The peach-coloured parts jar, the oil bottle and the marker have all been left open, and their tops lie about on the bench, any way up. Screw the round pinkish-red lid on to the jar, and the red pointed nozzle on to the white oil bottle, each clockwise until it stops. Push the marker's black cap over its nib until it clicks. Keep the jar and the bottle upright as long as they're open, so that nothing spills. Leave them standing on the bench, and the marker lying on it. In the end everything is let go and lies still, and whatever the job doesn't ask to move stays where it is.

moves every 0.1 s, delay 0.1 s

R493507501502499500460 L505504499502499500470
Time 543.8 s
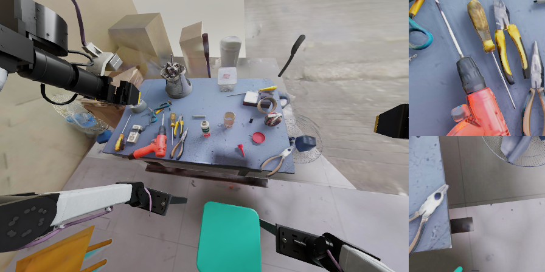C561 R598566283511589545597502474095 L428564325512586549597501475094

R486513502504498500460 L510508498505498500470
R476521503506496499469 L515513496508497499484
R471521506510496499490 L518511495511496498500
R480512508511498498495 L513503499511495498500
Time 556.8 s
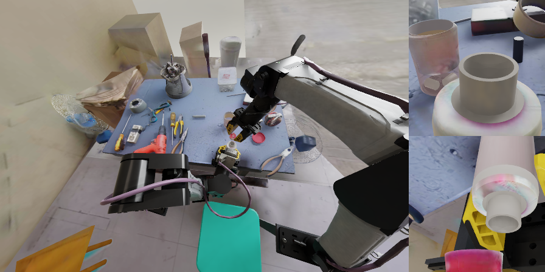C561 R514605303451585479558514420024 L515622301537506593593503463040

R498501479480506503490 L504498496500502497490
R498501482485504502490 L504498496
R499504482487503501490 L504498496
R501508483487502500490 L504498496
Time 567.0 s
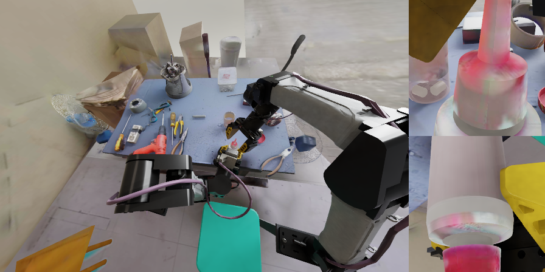C561 R515612298446577465552497414061 L517621301539503592592498461041

R502495502510496487500 L499499500
R504500502513494482500 L499497500
R505503504516493478500 L499497500
R506504505518493476500 L499498500
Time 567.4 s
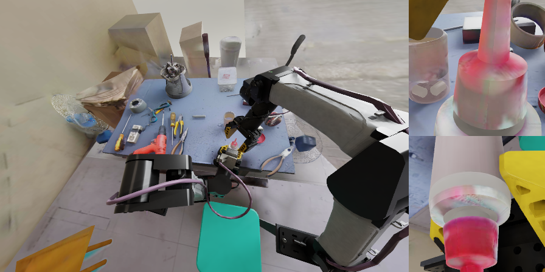C561 R515610298453583469554499416061 L517621301539503592592498461041

R507505509519493476487 L499498500
R508505512520494476487 L499497500
R509505514521494475492 L499498500
R509505514521494475500 L499498500
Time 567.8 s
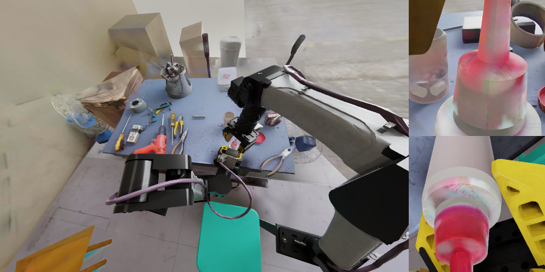C561 R515611296476595479563499422049 L517621301539503592592499461041

R509506514519495479500 L499497500
R509509514516497483500 L499497499
R509512514513498486500 L499497500
R508512513510499489500 L498498500
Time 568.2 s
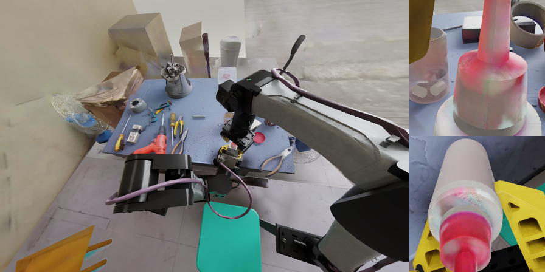C561 R516611297493599492567499426049 L517621301539503592592499461041

R505508512509482493500 L499497499
R504506511508465495500 L499497499
R503505509507450496500 L499497500
R502504508506442497500 L499498499
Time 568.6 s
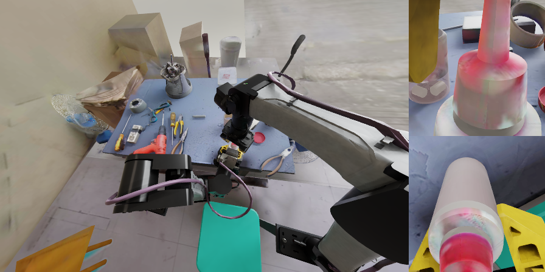C561 R517613298497600496579499438049 L517621301539503592592499461041

R502504507506438497500 L499498499
R502504507506437497500 L499497499
R501504507506453497500 L498497499
R501504507505470497500 L498497499
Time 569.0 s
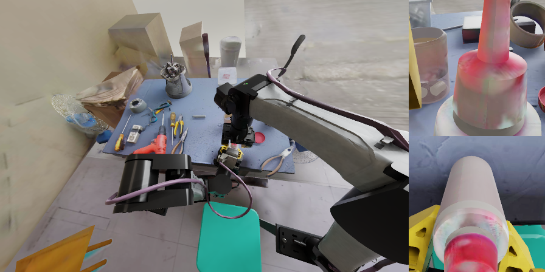C561 R517613299498600497599502488049 L517621301539503592592499461041

R501503507505484497500 L499498499
R501503507504491497500 L499498499
R501503507504494497500 L499497499
R500503507504496497500 L498498499
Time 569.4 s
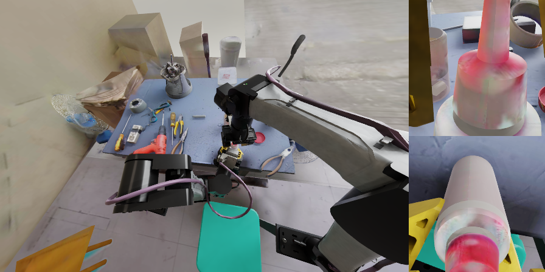C561 R517613299498600497600502505049 L517621301539503592592499461041

R500503506504497498500 L499498499
R499503505503499499500 L499497499
R500503503 L499497499
R500502502 L499497499
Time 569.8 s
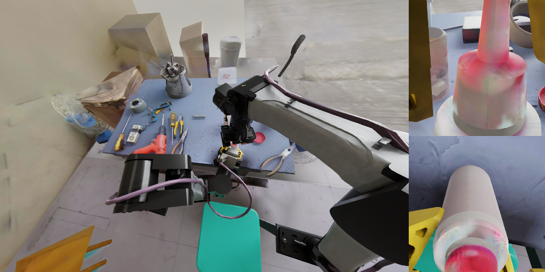C561 R517613300500600500600500509049 L517621301539503592592499461041

L499497499
L499498499
L499497499
L499497499
L499497499
R499500499499501500467 L499498499
